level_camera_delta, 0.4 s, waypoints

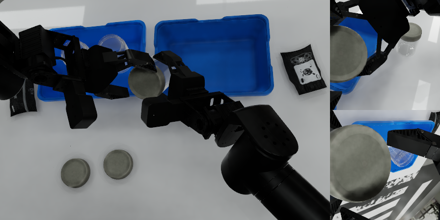R -136 660 310, -62 49 61, 19 -66 72, 84. L -140 617 268, 61 79 10, -75 61 -27, 97. Camera 841, -15 94 31, 99 16 0

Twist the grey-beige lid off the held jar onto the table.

R502498502505510507458 L502498501490481485446
